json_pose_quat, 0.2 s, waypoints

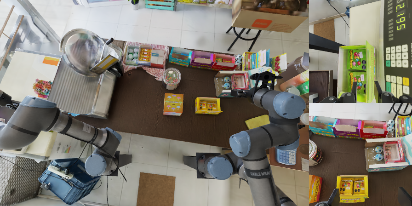R 366 -403 415, 48 0 -88, -2 -100 -1, 87. L 310 876 129, -31 -29 -90, 15 92 -35, 30. Camera 74 0 1195, 28 2 -96, 2 -100 -2
{"right": {"position": [0.366, -0.403, 0.415], "rotation": [0.002, -0.969, 0.011, -0.245], "gripper": 0.087}, "left": {"position": [0.310, 0.876, 0.129], "rotation": [0.142, -0.101, -0.970, 0.167], "gripper": 0.030}}

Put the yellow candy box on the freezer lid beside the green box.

{"left": {"position": [0.331, 0.851, 0.159], "rotation": [0.114, -0.023, -0.982, 0.147]}}
